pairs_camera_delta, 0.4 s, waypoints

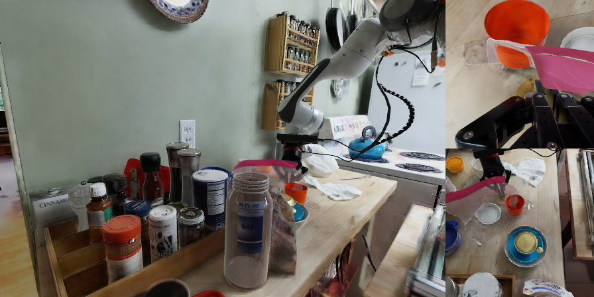R 238 139 782, -28 81 -52, -93 -9 36, 8. Camera 315, 2 -98 -20

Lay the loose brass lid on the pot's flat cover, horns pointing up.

position x=+34 y=-65 z=+33 rotation rx=+0.2 ry=-0.2 rz=-0.2 grip=-8
